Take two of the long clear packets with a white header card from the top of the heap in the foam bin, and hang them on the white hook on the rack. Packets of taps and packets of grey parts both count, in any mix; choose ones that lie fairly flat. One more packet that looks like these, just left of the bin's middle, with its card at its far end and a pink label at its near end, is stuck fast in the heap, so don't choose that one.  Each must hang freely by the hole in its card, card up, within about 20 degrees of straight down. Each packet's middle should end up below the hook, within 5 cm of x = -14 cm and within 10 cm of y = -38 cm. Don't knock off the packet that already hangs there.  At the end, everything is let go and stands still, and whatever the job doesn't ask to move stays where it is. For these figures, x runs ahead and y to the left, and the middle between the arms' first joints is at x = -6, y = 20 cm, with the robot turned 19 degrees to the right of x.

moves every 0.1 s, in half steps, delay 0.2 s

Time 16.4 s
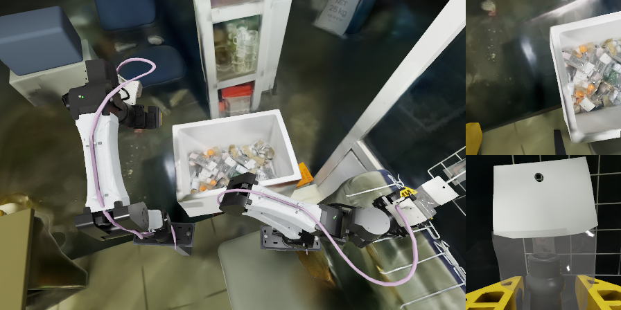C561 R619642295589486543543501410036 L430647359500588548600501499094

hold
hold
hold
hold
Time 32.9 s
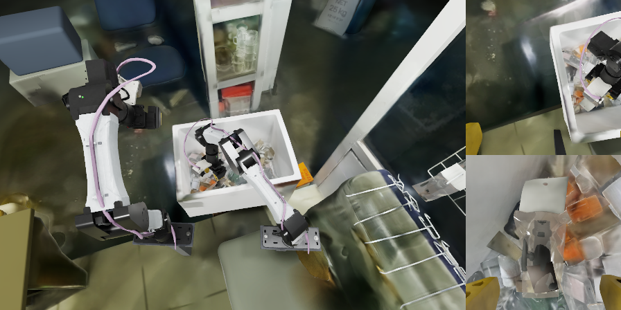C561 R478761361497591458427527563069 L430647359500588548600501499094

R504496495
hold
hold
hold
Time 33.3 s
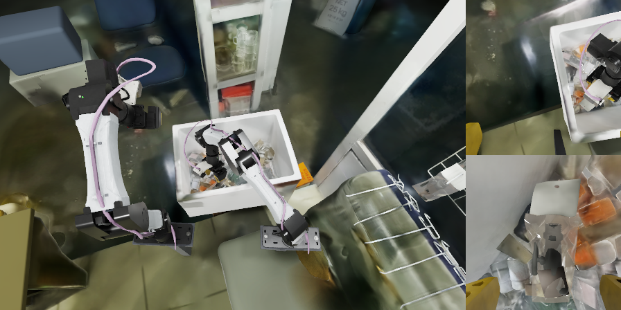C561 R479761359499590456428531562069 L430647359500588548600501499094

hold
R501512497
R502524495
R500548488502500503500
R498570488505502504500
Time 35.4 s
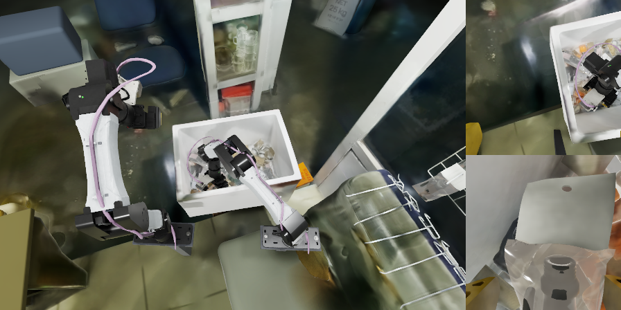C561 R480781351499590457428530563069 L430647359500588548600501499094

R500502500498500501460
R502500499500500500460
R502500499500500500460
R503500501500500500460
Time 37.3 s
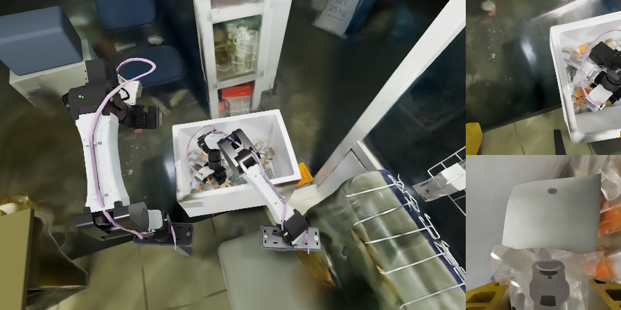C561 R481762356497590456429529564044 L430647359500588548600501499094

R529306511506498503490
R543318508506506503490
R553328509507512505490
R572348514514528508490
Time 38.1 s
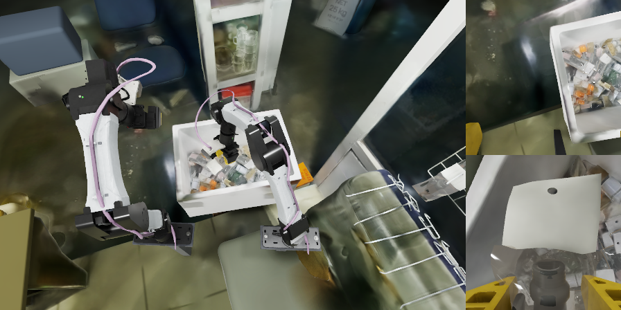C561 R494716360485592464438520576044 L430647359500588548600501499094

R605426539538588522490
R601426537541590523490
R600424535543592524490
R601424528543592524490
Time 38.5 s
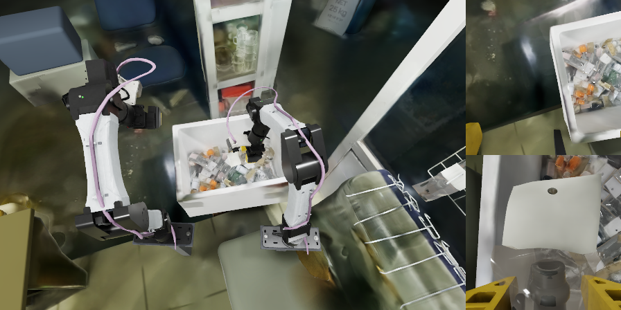C561 R513708359470593480470511595044 L430647359500588548600501499094

R601422524545590523490
R600420519545588523490
R603420511548590524490
R601418505548588524490
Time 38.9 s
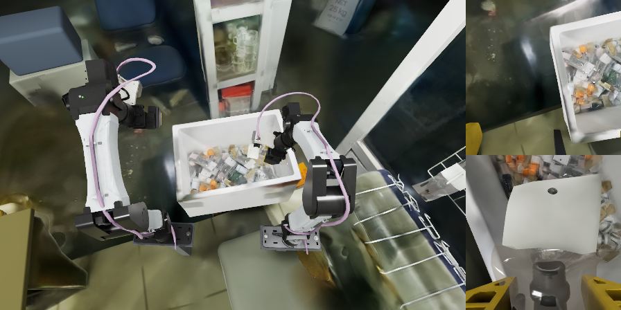C561 R534699358461591516523493597044 L430647359500588548600501499094

R598416499550586523490
R598412495551584522490
R599412488553586521490
R596408478555584517490
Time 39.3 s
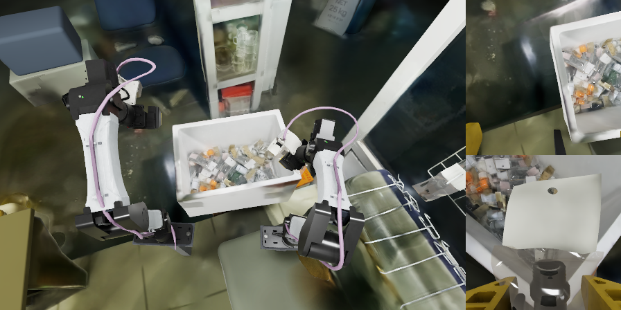C561 R551692353468582548566483573044 L430647359500588548600501499094

R593406473557582516490
R591404467560578512490
R591402462560576509490
R589398454563576506490
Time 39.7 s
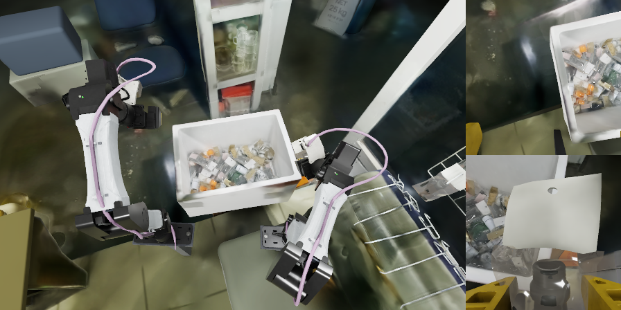C561 R565685347487569571591479536044 L430647359500588548600501499094

R587392446567574501490
R582390438569572496490
R578384431568570489490
R571376423570568481490
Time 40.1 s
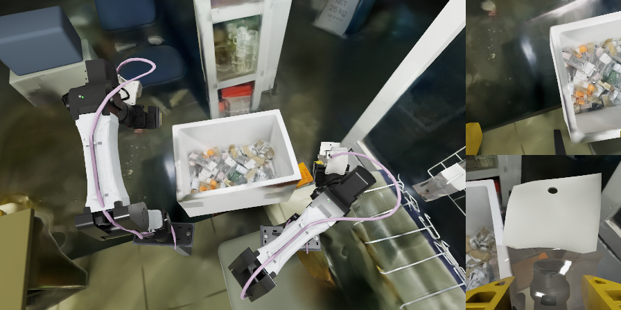C561 R580675337520549585598482488044 L430647359500588548600501499094

R566370414569566472490
R557366410565562465490
R547362409557556459490
R534366421546546456490
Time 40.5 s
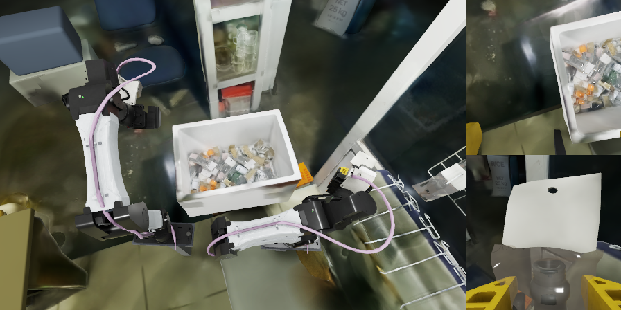C561 R595664321562521576578495438044 L430647359500588548600501499094

R522374430538538453490
R506390453524526457490
R496402468514518460490
R486416487505510465490
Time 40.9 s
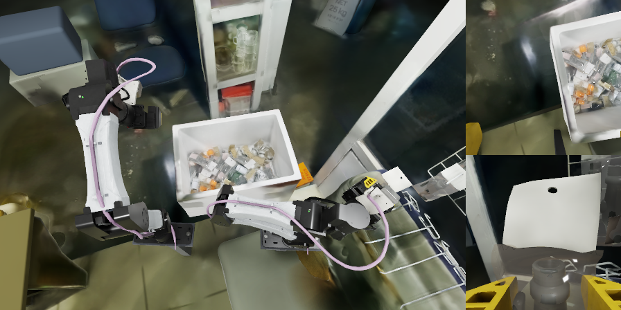C561 R604654308582501558558505418044 L430647359500588548600501499094

R484432495501506469490
R485446497499504473490
R485450497497506474490
R486454496496506477490
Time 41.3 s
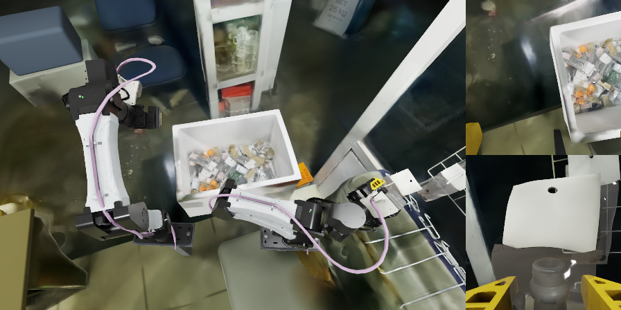C561 R605648304584491553554508416044 L430647359500588548600501499094

R486454499496506477490
R487458498494506478490
R491464496496506481490
R495474496498506488490
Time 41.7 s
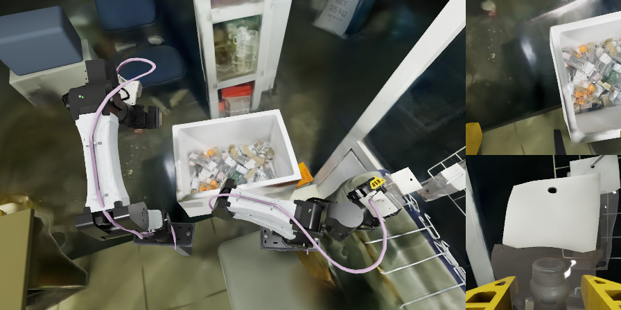C561 R604646304584488553554506416044 L430647359500588548600501499094

R496482498499504494490
R497490499
R497492499
hold
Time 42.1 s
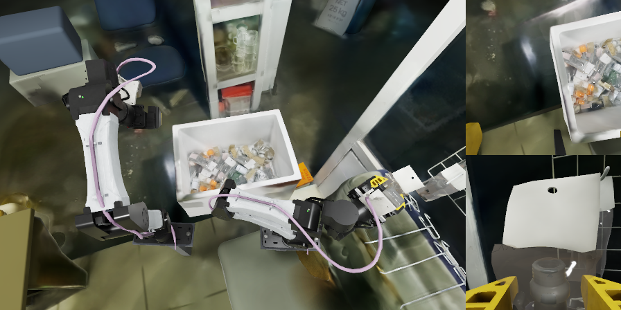C561 R604642304585483551552502414044 L430647359500588548600501499094

hold
R501504502
R501506502
R501504502
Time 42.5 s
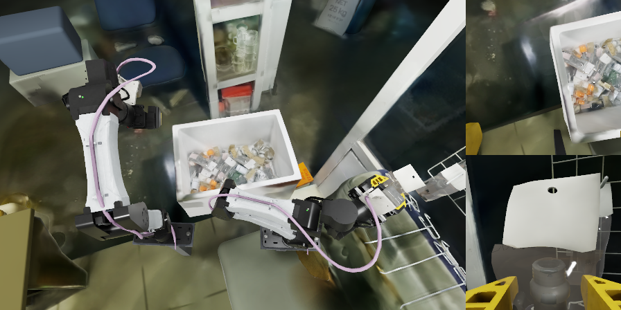C561 R603641303585482550551501414044 L430647359500588548600501499094

R501504502
hold
hold
hold
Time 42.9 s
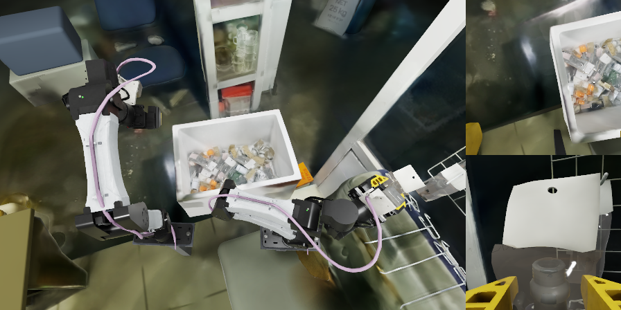C561 R604642303585483550551502414043 L430647359500588548600501499094

R507498496501496497490
R514498492502494496490
R534494483507484496490
R547500478511478496490
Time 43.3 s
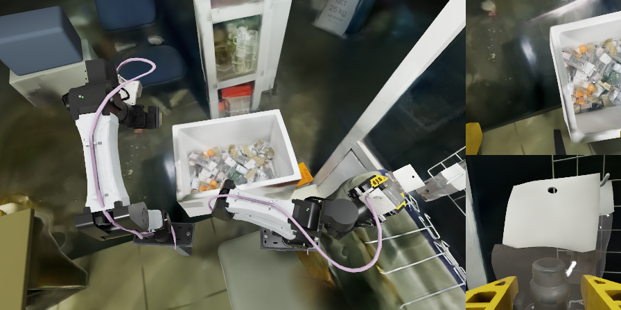C561 R604641303584482550551501414043 L430647359500588548600501499094

R543502483511476496490
R525492495508474491490
R506476503502476483490
R504478502500480484490
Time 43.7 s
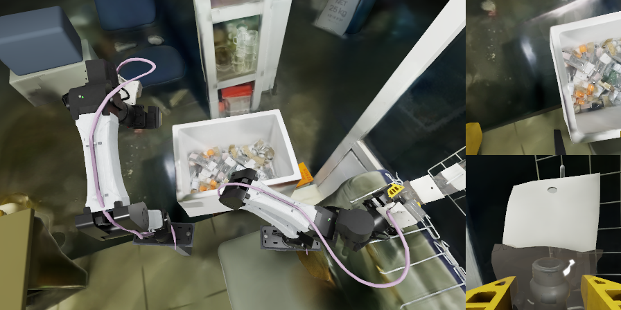C561 R612643298583481553555509417043 L430647359500588548600501499094

R505490502500484488490
R499496503501488493490
R500498504501490493490
R502502508500492496490
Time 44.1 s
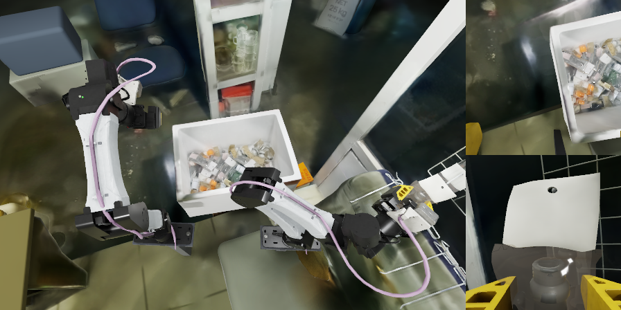C561 R616639298577475559562507422043 L430647359500588548600501499094

R510506506502494499490
R507508505
R507504505
R506502503
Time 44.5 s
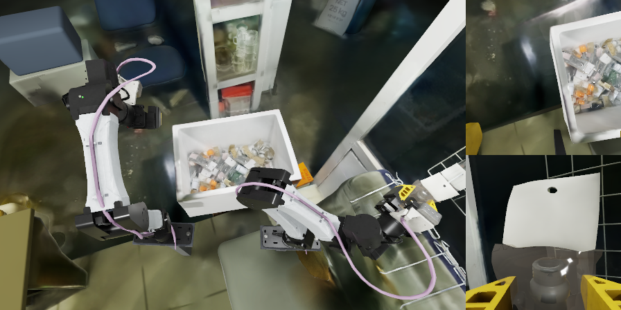C561 R617638298574473562565505425043 L430647359500588548600501499094

R507502501
R507502496
R508502493
R508504493
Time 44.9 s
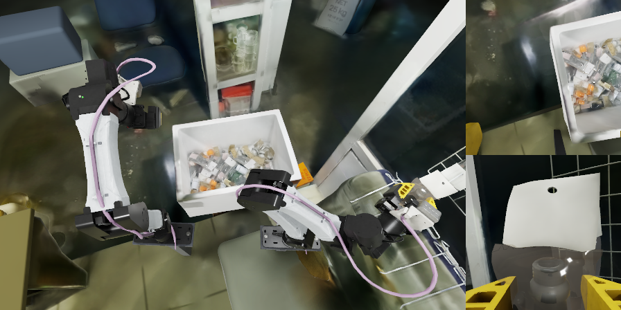C561 R617638300572473564567504426043 L430647359500588548600501499094

R508504493
R506504494
R503502498
hold
hold
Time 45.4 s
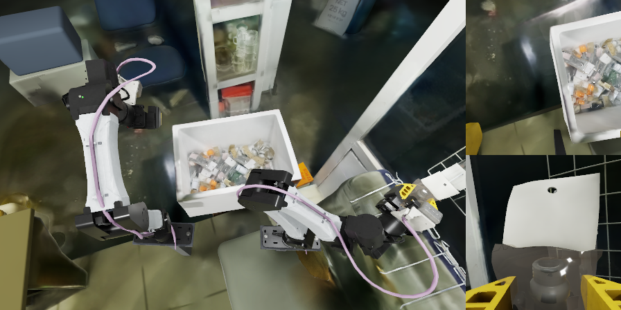C561 R618639299573473563566505425043 L430647359500588548600501499094

hold
hold
hold
R501500502
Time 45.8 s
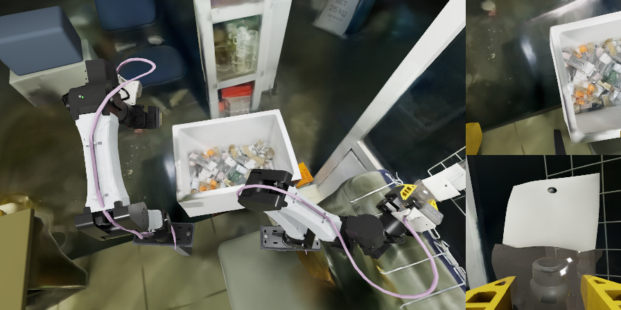C561 R618639299574473562566506425043 L430647359500588548600501499094

R502500503
R504500502
R504498502
R505498502
R504498502
R505500502
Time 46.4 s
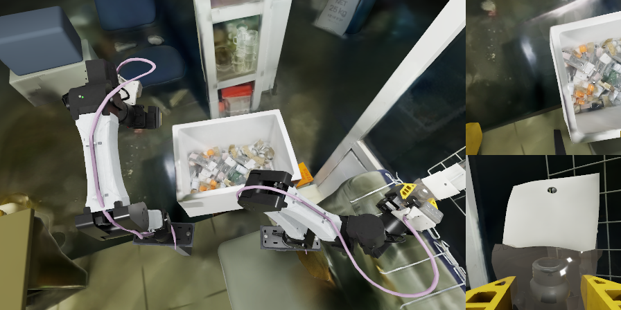C561 R618639299573473563566506425043 L430647359500588548600501499094

R505502502
R507502501
R508504502
R511506503
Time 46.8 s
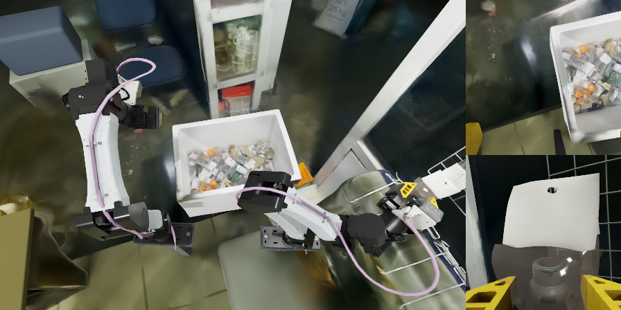C561 R619639300573473563566506425043 L430647359500588548600501499094

R514508504
R516512505
R520518507503498505490
R522516506
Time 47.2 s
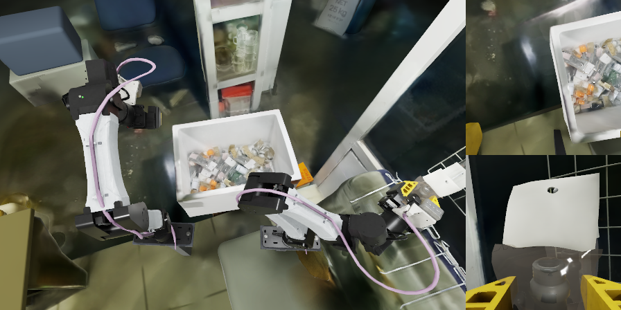C561 R620638301573471562566504425043 L430647359500588548600501499094

R519508505
R511500503
R511500503
R512502505
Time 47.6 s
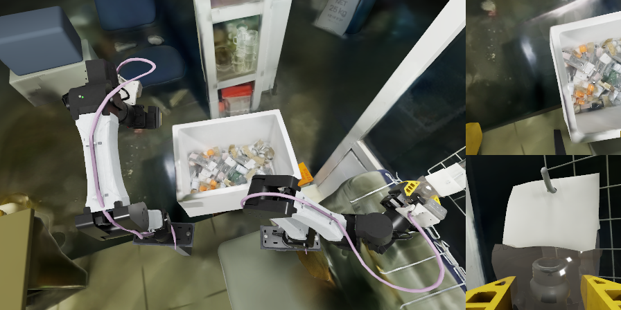C561 R623641302573473563566507426043 L430647359500588548600501499094

R511504503
R512502505501500497490
R513504507
R510502506
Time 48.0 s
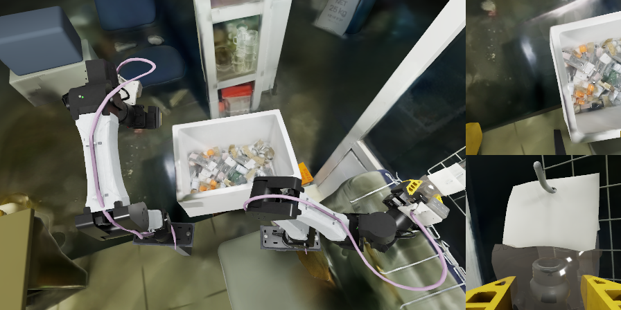C561 R625641303573472562566507425043 L430647359500588548600501499094

R504500502
hold
hold
hold
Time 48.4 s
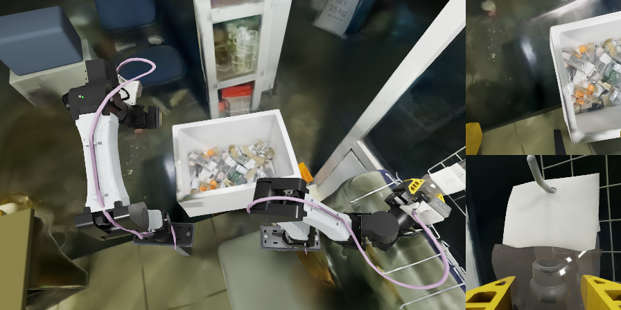C561 R626641303573472562566507425043 L430647359500588548600501499094

R500502500499500498528
R500502500499500498528
R500502500499500498524
hold
hold
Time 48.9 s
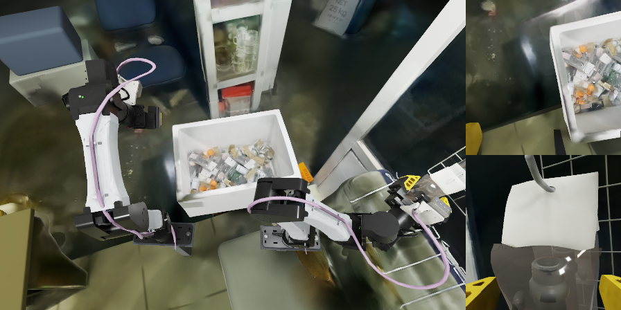C561 R627641303573472562566507425069 L430647359500588548600501499094

hold
R492502498498500504500
R484504495497502506500
R464502488494506515500
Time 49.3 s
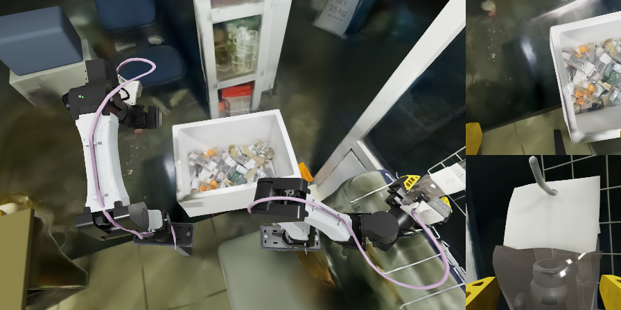C561 R626641303573471562566506425069 L430647359500588548600501499094

R446506482491510521500
R437514478490512531500
R438522480490512540500
R455528486493506541500
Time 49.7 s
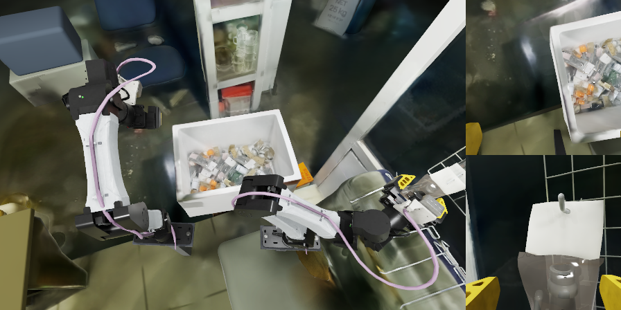C561 R621638302575472559563503422069 L430647359500588548600501499094

R474540491500502541500
R490546499505496534500
R495536503505494525500
R494520506503494514500
